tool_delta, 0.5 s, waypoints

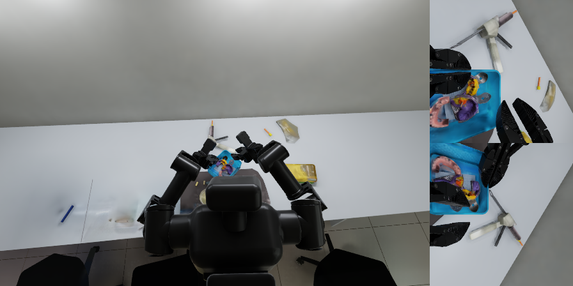R 87 1171 636, -45 78 44, 69 -1 72, 29. L -25 1209 622, 43 78 46, 73 0 -69, 3. Camera 1363, -2 86 52, 100 2 0

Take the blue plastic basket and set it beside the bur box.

R489498538500500500499 L500500500500500500497
